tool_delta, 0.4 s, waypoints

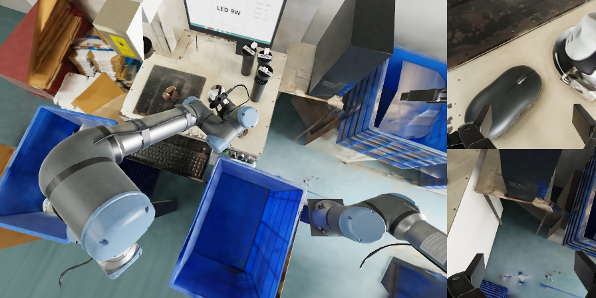R 545 447 263, 1 88 48, 100 -1 -2, 87. L -37 807 376, -40 82 41, 72 0 69, 82. Camera 868, 0 97 24, 100 0 0

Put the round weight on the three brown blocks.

R500500500500500500501 L458517468498500502500
